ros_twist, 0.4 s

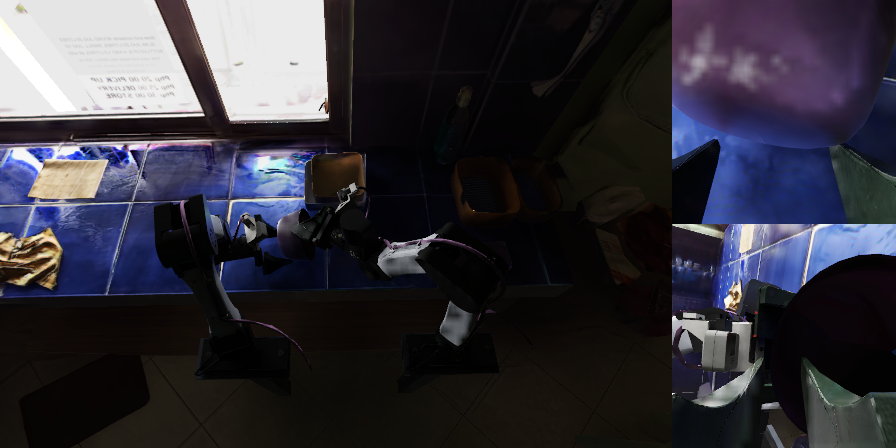R 283 115 131, 61 76 -24, 18 -42 -89, 27. L 286 165 23, 24 -96 -16, -97 -24 1, 85. Camera -175 18 983, 48 0 -88, -2 -100 -1

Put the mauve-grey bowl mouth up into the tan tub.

right_twist: {linear: {x: 0.002, y: 0.000, z: 0.001}, angular: {x: 0.00, y: 0.00, z: 0.00}}
right_gripper: {position: 0.020}
left_twist: {linear: {x: 0.000, y: 0.000, z: 0.000}, angular: {x: 0.00, y: 0.00, z: 0.00}}
left_gripper: {position: 0.084}
